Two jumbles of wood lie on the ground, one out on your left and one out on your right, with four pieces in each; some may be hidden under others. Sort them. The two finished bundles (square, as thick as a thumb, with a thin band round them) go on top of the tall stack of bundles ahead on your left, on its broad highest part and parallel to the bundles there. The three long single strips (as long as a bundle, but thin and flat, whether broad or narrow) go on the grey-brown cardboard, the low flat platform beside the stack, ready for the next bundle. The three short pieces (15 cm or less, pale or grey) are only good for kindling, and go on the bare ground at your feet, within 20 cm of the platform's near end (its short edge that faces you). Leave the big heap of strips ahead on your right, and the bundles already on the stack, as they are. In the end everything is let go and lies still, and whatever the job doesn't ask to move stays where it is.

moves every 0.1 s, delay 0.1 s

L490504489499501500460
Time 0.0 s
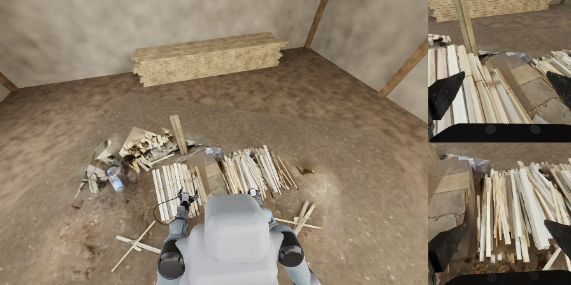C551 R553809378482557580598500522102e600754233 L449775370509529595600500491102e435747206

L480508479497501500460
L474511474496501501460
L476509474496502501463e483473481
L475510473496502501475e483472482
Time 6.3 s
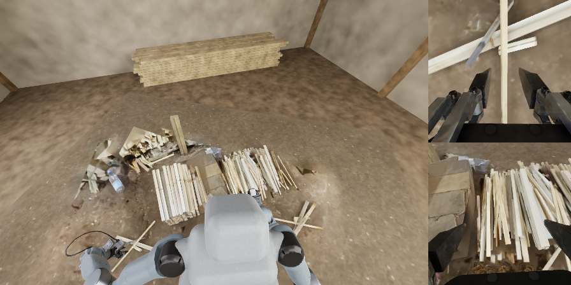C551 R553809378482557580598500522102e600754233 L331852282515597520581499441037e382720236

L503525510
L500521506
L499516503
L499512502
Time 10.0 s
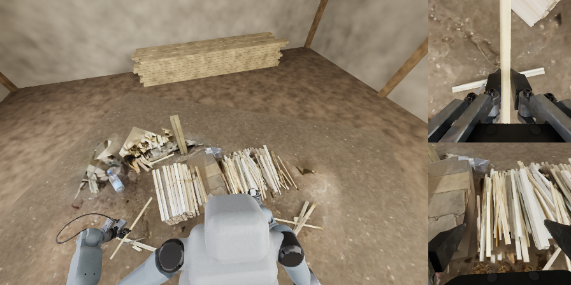C551 R553809378482557580598500522102e600754233 L355796305516594530590499456011e386691210

L527482531504497499490
L524486528504497499490
L525489528504496499490
L525491530504496499490
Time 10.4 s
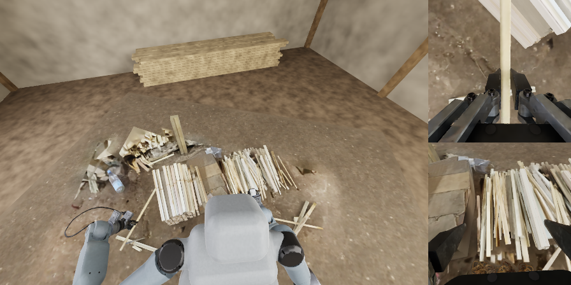C551 R553809378482557580598500522102e600754233 L366789318515592536593499463012e387693209

L527493529504497498490e496501505
L527495529504496499490e494498507
L526498527502496500490
L528499526502497499490
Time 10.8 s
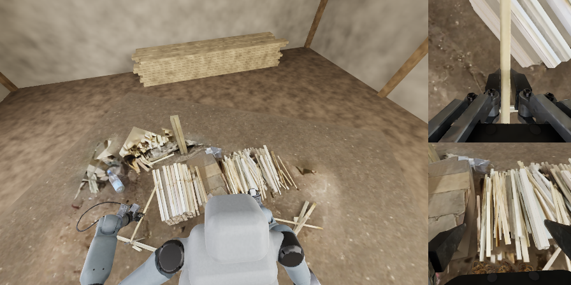C551 R553809378482557580598500522102e600754233 L376787329513590541596500471012e386694212

L528497529503497499490
L528498529503496499490e484483519
L528500527501496499490e482478523
L527501524500497500490
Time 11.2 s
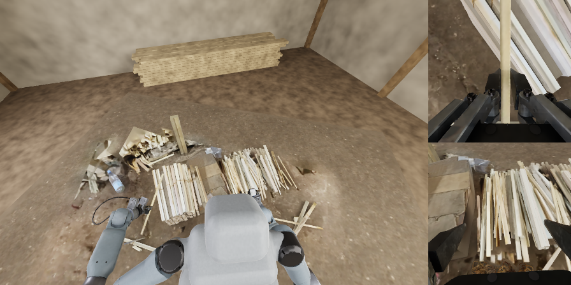C551 R553809378482557580598500522102e600754233 L385785339512588546597499477012e382693217

L527500525501497500490
L528500524501496500490
L528500524500496500490e485492531
L529499526500497500490e485491535
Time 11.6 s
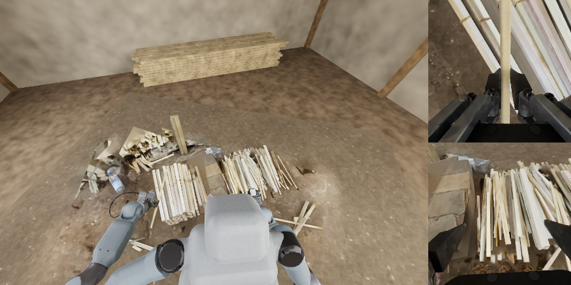C551 R553809378482557580598500522102e600754233 L395785349508588547599499484012e377689228

L528499525500497500490
L528500524500496500490
L529499525500496501490
L529499525500496501490
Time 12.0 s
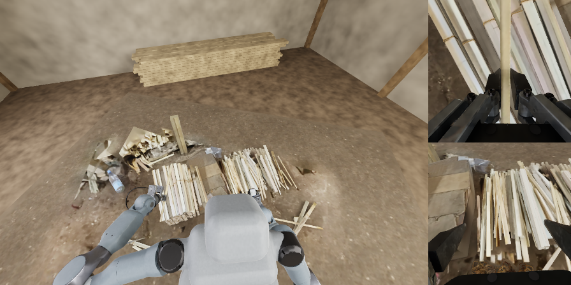C551 R553809378482557580598500522102e600754233 L406785359505588547600499491012e372687243

L530499525499496500490
L529500524499496500490
L528499525499496501490
L527501523498496500490
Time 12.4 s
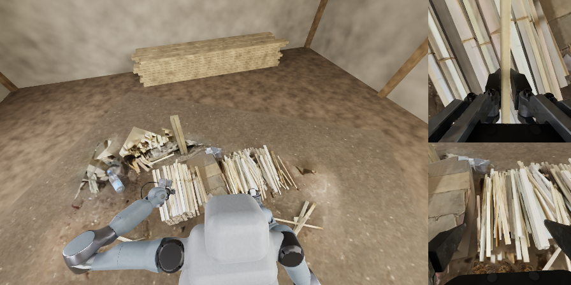C551 R553809378482557580598500522102e600754233 L419785369501589546600499500012e370683266

L529501523498496500490
L527501523498495501490
L529502522497496501490
L528504522497496500490
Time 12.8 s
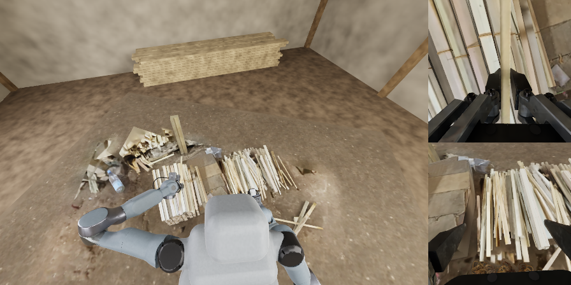C551 R553809378482557580598500522102e600754233 L430786376498591542600499506012e373680285

L528504523497495500490
L527507522497495500490
L528508523497495500490
L527510521497495500490
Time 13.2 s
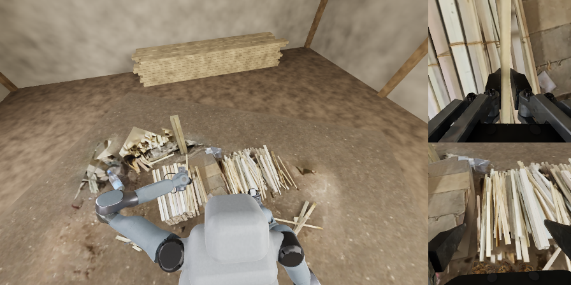C551 R553809378482557580598500522102e600754233 L442788383496593537599499513012e381679305

L527513522498495500490
L525516521497495499490
L524517520496495499490
L521519521497495500490
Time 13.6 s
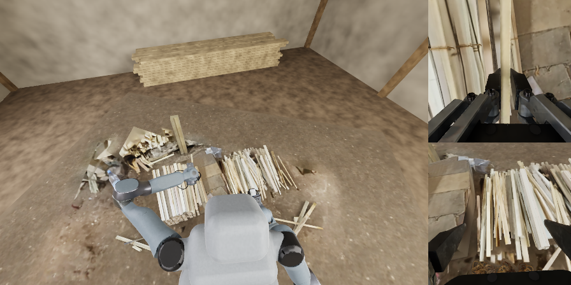C551 R553809378482557580598500522102e600754233 L454794390495595532598499520012e392682320

L521523520498496500490
L520525518498496500490
L519526517498496499490
L518527517498496499490
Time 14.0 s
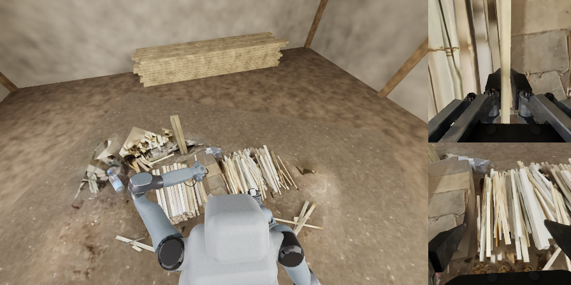C551 R553809378482557580598500522102e600754233 L463803397493596528597500525012e403688330

L516528517498496499490
L515530516498496499490
L513532515498496500490
L512532513498497500490
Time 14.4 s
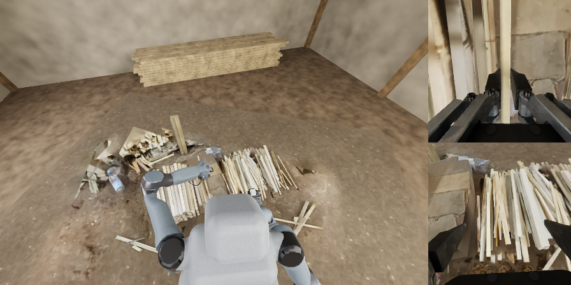C551 R553809378482557580598500522102e600754233 L471816403493597524595500530012e415697337

L511533512499497499490
L508534511499496500490
L507535509499497500490e527520507
L506532507499498500490
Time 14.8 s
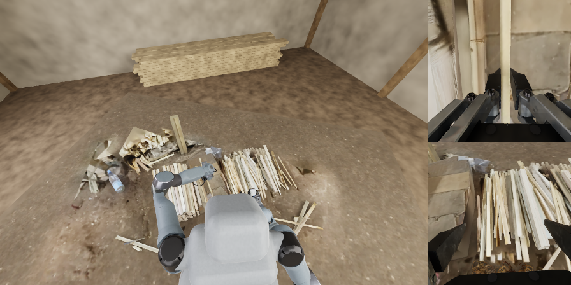C551 R553809378482557580598500522102e600754233 L476828406493597522594499533012e423704340

L499528505500498501490
L499524504500498500490
L499514503
L499511502
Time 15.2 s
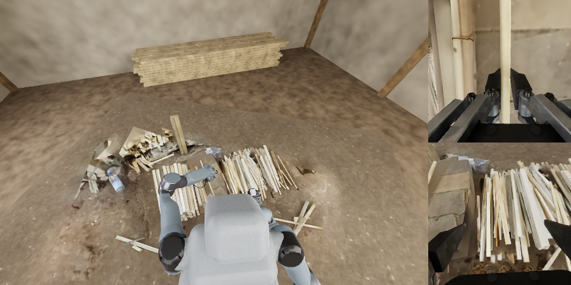C551 R553809378482557580598500522102e600754233 L477839407493598521593499536012e430711340

L500511502
L500512500
L499510500
L499508501
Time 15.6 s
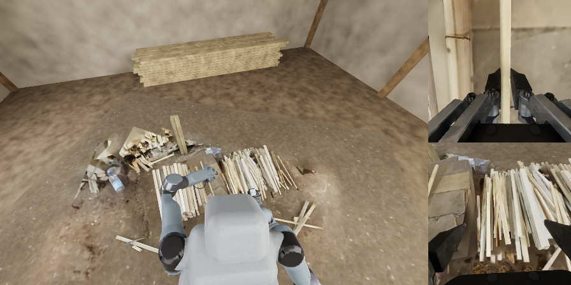C551 R553809378482557580598500522102e600754233 L477842407493598521593499536012e432712340

L499508502
L499508502
L499507502
L499504502
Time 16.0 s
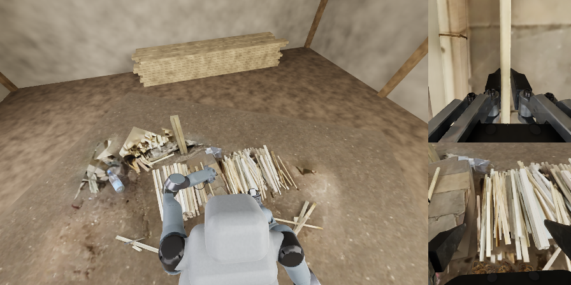C551 R553809378482557580598500522102e600754233 L477845407493598521593499536012e435713341

L499501502500499501515
L500500501500499500515
L500500501501500500513
hold
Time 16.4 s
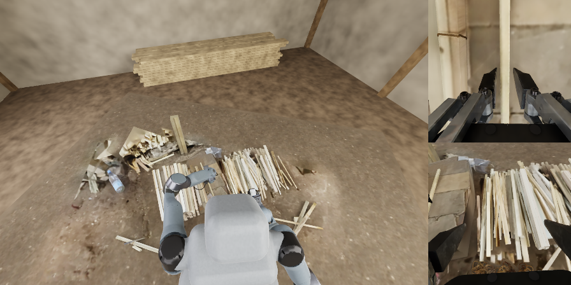C551 R553809378482557580598500522102e600754233 L477846407492598520593500537023e436713341

hold
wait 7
L500483501
L500465500
L497449498500496500500
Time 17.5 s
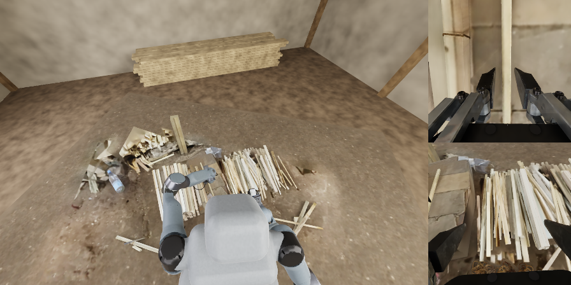C551 R553809378482557580598500522102e600754233 L476842407492597521593500537025e433710341

L496443491500494499500e465476493
L491444484500493499510e459479487
L490447477500492498510
L487451473500493499508
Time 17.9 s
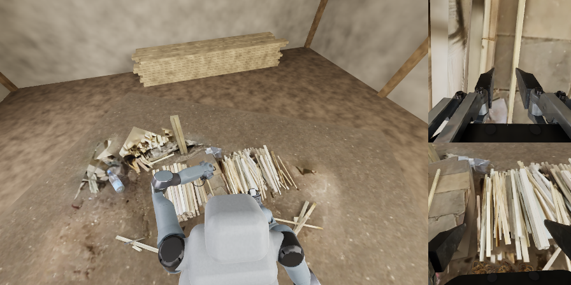C551 R553809378482557580598500522102e600754233 L470821403489597520589500546031e419700339

L483454473501493499500
L482461474501493499500e465489477
L483467474500494500500e469495477
L481470471499492499500
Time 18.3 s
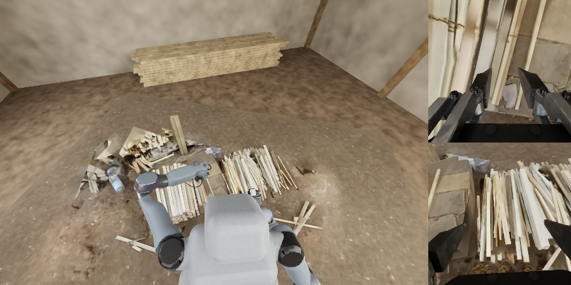C551 R553809378482557580598500522102e600754233 L461804393487597520583500556035e405692331

L476469469500491499500
L475472473501491500500
L479479474500492500500
L481483476500493500500
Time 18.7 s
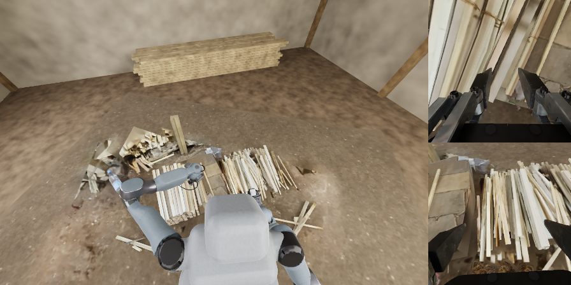C551 R553809378482557580598500522102e600754233 L450794382484597518575500567035e393688321

L478485478500492500500
L478487477500491500500
L477488477500491500500
L477490476500492499500
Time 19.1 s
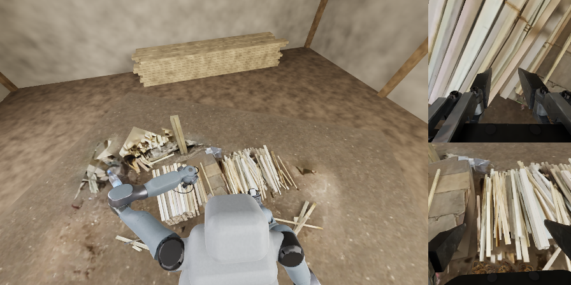C551 R553809378482557580598500522102e600754233 L440788373482597516566500576035e385685311

L475492475500491500500
L475493475500491500500
L475495476500491500500
L473496476500491500500
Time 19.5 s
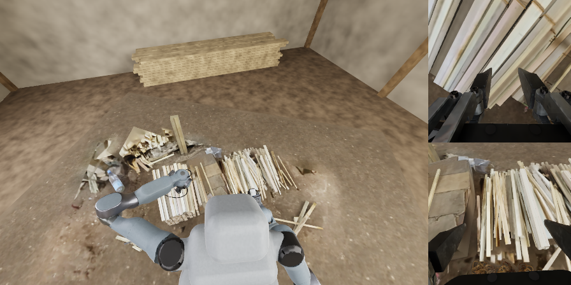C551 R553809378482557580598500522102e600754233 L430785364481597514555499584035e378684300

L474497476499491500500
L474498475500491500500
L474500475500490501500
L474501475499491500500
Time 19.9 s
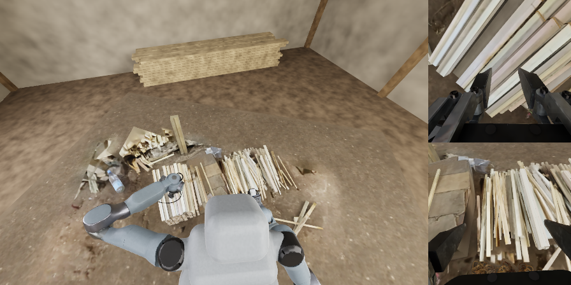C551 R553809378482557580598500522102e600754233 L417784353478597511541499591035e373684285

L474502476499491500500
L473504476500490500500
L475505476500491500500
L475508476500491500500
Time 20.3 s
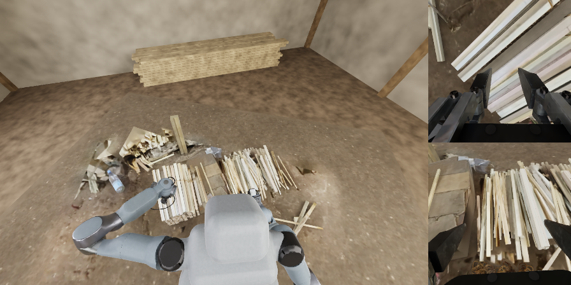C551 R553809378482557580598500522102e600754233 L407785345477597508530499595035e370684273

L474510475499491500500
L474510475499491500500
L474512476499491501500
L474514476499491501500
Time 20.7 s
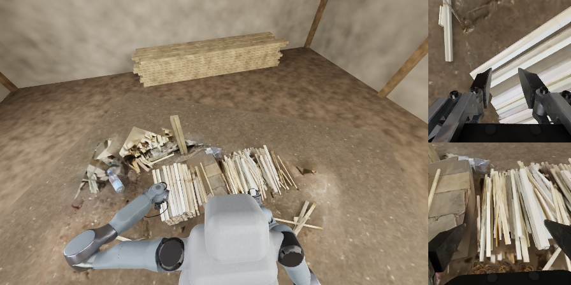C551 R553809378482557580598500522102e600754233 L395789335476597505516499599035e370684260

L475515476499491500500
L475516477500491500500
L475519476499491500500
L476519476499492500500
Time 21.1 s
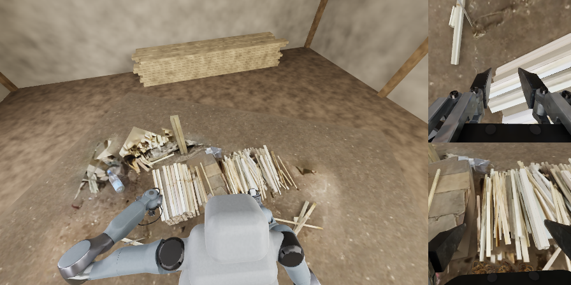C551 R553809378482557580598500522102e600754233 L386794328475597503506499600035e370684252

L476520478499492500500
L476523478499492500500
L476523478499493500500e502505489
L477524478499493500500e502506490
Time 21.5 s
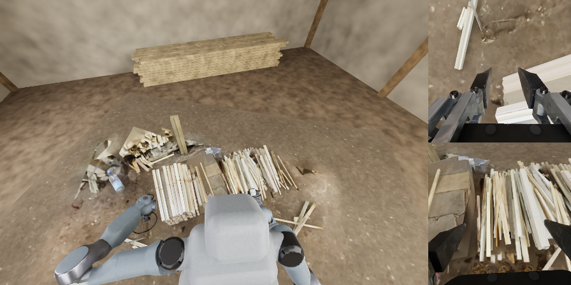C551 R553809378482557580598500522102e600754233 L377802320475597500495499600035e371684247

L478525482499494500500
L479525483499494501500
L479526483499494501500
L480528482499495500500
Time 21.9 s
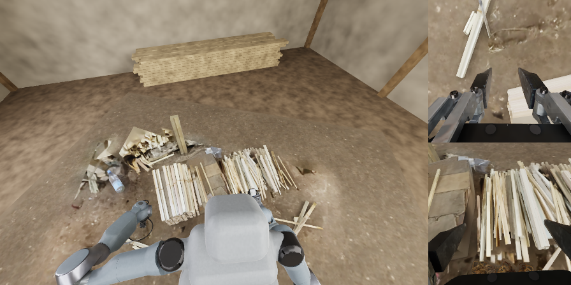C551 R553809378482557580598500522102e600754233 L368812314475597498486499599035e371685245

L479528482499495500500e500509502
L480529484499495500500
L481530488500495500500
L482530489500495501500
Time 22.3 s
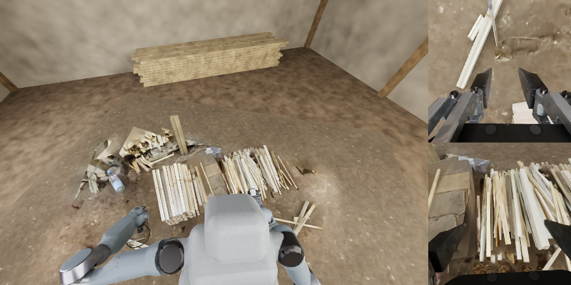C551 R553809378482557580598500522102e600754233 L360825307475597495479499598035e371690245

L484531489499495501500
L485532490499495500500e507535491
L486529492500496500500e512543482
L493519495500497499500
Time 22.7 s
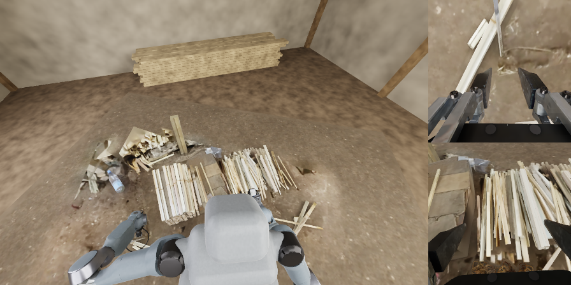C551 R553809378482557580598500522102e600754233 L354836303475596493474500597035e373699244

L494515498500497500500
L493515499e513530489
L497517496e515533486
L498513499501497499500
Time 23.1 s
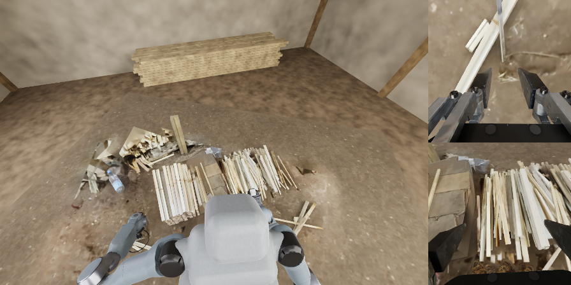C551 R553809378482557580598500522102e600754233 L352843302475596492472500596035e377711239

L495508502
L495507500
L497508498499499500500e509517495
L498508498e511519494
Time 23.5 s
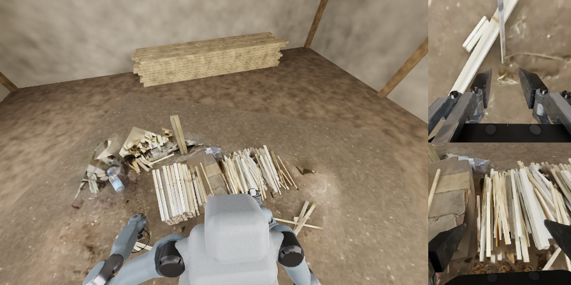C551 R553809378482557580598500522102e600754233 L351847302475597493470500595035e380717238

L499507500
L496505500501498500500
L497503500
hold
